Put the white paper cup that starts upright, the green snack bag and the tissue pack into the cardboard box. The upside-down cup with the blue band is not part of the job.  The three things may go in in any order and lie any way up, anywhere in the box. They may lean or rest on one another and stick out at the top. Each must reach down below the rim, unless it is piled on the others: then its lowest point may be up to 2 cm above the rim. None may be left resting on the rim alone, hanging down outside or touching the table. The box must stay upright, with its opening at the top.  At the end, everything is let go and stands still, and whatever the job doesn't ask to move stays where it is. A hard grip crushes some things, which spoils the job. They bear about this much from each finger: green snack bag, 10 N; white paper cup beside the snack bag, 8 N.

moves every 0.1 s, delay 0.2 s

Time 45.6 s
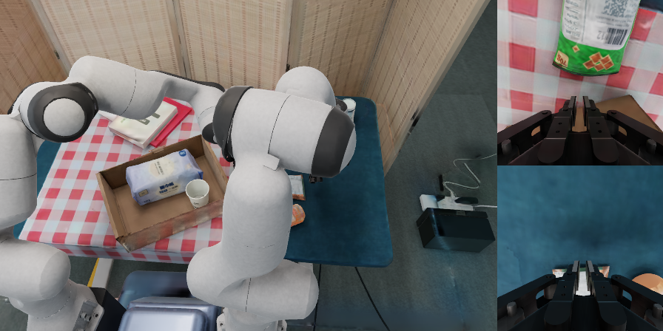C554 R551752416498600500496500400010e513607343 L489752420485599498514500401010e402633378

R500521504 L505519501501499497500
R500518505 L505516501501499497500
R500512505 L505511501501500497500
R500510505 L506509502501500497500
R500509506 L506508502501500497500
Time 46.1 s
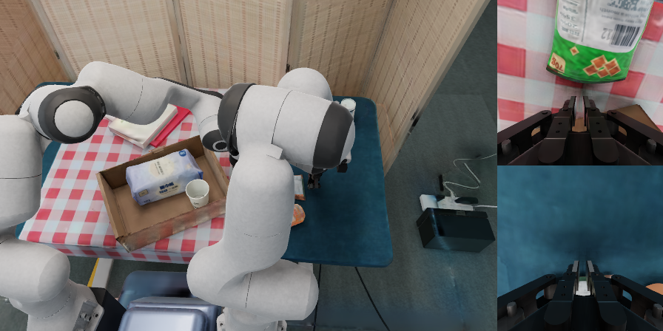C554 R551760415498600500497500400010e515611349 L489760419485599498515500401010e404636380

R499507506 L506506503501500497500
R499507505 L506506502501500497500
R499507505 L505506502501500497500
R499507505 L505506502501500497500
R499507505 L505505502500500497500
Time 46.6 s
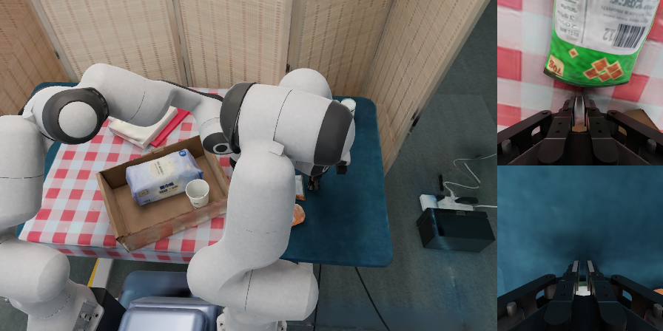C554 R552762416498600500497500400010e515612352 L489762420485599498514500401010e405637381

R499506505 L505505502500500497500
R498506505 L505505502501500497500
R498505505 L505505502501500497500
R498504505 L505505502501500497500
R499503505 L505505502501500497500
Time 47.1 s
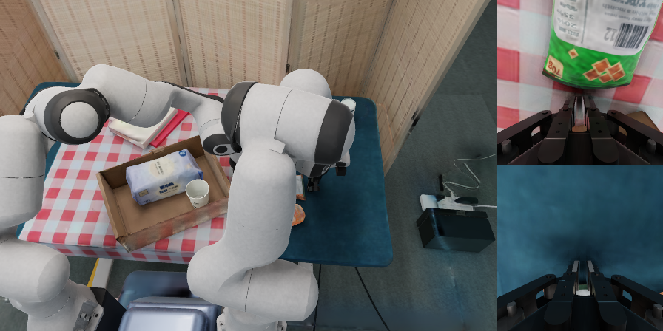C554 R552764416498600500497500400010e516613353 L489763420485599498514500401010e405638381

R499502505 L505505502501500497500
R499502505 L505505502501500497500
R499502504 L505505502501500497500
R499502503 L505505502501500497500
R499502502 L505505502501500497500
